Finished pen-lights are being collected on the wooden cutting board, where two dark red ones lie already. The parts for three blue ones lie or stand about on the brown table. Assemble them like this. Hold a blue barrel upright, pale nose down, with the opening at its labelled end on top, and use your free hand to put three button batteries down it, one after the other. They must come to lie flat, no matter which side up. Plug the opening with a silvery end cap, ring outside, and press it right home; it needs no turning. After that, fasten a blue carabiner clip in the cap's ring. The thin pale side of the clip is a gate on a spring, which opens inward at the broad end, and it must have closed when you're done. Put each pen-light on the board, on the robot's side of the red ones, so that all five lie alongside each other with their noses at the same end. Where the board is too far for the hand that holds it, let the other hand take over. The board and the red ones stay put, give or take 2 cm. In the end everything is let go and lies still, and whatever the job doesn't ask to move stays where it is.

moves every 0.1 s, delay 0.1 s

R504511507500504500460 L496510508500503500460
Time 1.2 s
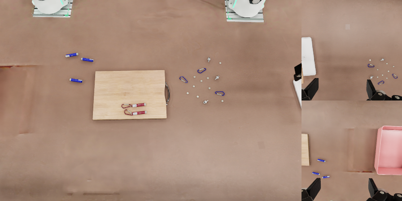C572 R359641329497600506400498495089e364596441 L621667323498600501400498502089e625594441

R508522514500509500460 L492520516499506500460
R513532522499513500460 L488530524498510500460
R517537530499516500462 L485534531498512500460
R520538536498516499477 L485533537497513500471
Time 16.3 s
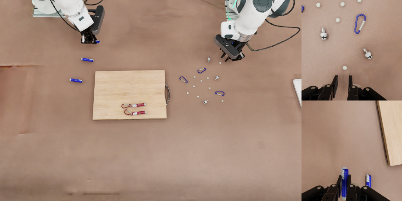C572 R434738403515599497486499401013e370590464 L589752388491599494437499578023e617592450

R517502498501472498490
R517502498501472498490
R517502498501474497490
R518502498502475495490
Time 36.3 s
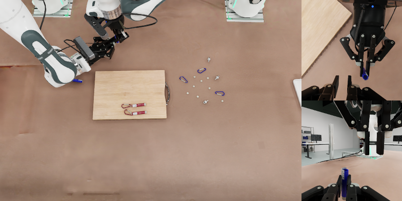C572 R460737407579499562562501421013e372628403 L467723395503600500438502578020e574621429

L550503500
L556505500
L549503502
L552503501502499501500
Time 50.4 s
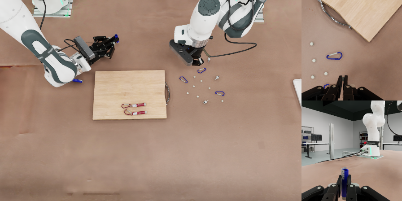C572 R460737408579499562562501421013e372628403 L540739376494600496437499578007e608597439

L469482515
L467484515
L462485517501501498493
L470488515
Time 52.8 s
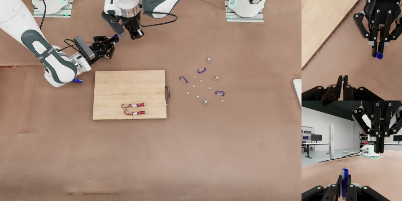C572 R460737408579499562562501421013e372628403 L479724400501600500437501578007e583611432

L464491514
L467493512
L469493511502501499493
L471492510
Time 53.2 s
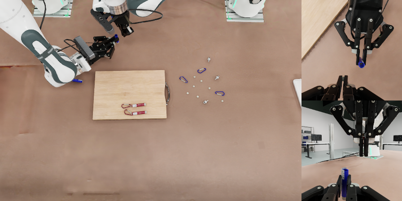C572 R460737408579499562562501421013e372628403 L469726404502600501437501578007e576618431

L475491509
L480489507
L487490505
L492491504
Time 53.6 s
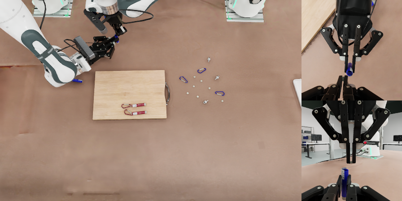C572 R460737408579499562562501421013e372628403 L462728406503600502437500578007e571623430

L495492503
L496492503
L496490503
L495490503
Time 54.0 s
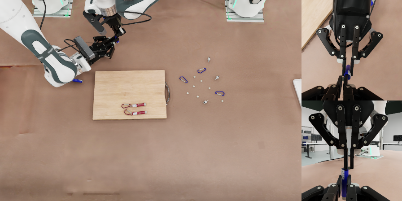C572 R460737408579499562562501421013e372628403 L462730407503600502437500578007e570625430

L496491503
L496491503
L496490503
L496490503
L496490503
L496490503
L496490504
L496490504
L497490503
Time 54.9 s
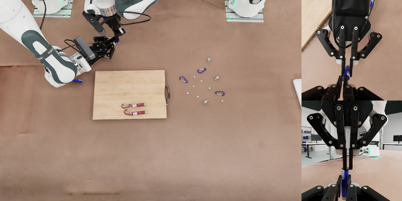C572 R460737407579499562562501421013e372628402 L461731407503600502437501578007e569626430

L499492502
L501494502
L502496502
L503498502
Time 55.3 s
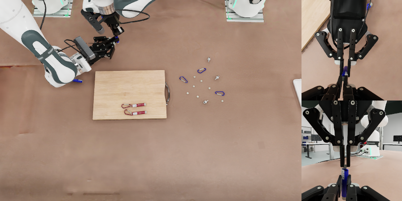C572 R460737407579499562562501421013e372628402 L460729407503600502437501578007e569626431

L502498502
L502499502
L502499501
L502499500
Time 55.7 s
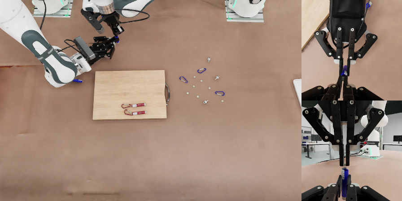C572 R460737407579499562562501421013e372628402 L460729407503600502437501578007e569626431

L502499500
L502499500
L502500501
L502500502
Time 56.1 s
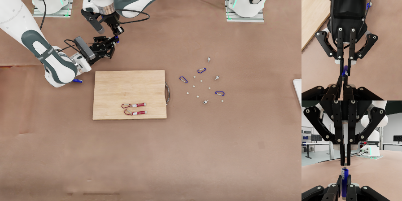C572 R460737407579499562562501421013e372628402 L460728407503600502438500578007e569626430

L502500502
L502500502
L502500502
L502500501
